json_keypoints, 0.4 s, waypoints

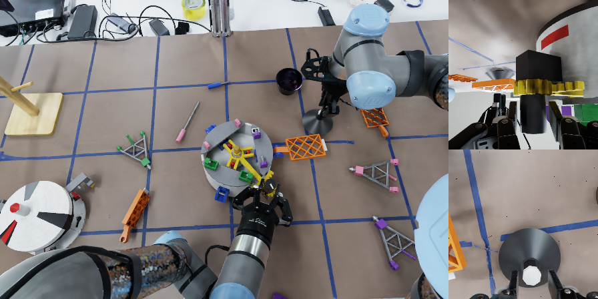R 618 -282 83, 0 0 -100, 99 -14 0, 35. L 382 -98 119, 83 -34 -45, 37 93 -1, 36. Camera 171 -8 803, 42 2 -91, -4 -100 -4
{"right": {"points": [618.7, -282.5, 203.4, 591.4, -278.5, 83.5, 645.4, -286.3, 83.3]}, "left": {"points": [282.3, -57.2, 173.0, 392.2, -71.5, 119.1, 371.1, -123.9, 119.6]}}

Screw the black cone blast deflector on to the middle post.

{"right": {"points": [617.0, -283.5, 183.5, 590.4, -275.1, 63.5, 643.3, -291.5, 63.4]}, "left": {"points": [232.0, -32.7, 206.9, 339.6, -45.9, 148.3, 318.5, -98.3, 148.5]}}
